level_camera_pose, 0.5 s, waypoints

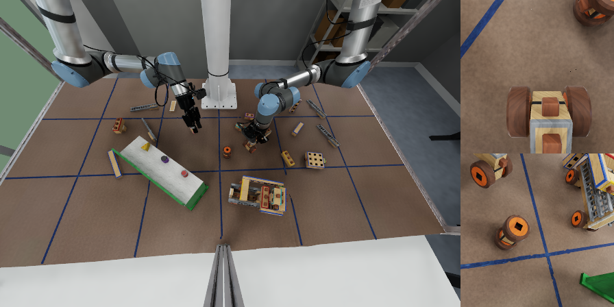R -138 606 414, 31 78 -54, -17 -51 -84, 58. L 183 714 421, 5 100 5, -66 -1 75, 32. Camera 809, 4 91 42, 100 -5 0
R466651353531578446483449416058 L546678355505600505434499575032

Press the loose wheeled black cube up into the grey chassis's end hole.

R458644363561537430493415448058 L499654352519587546419487557000
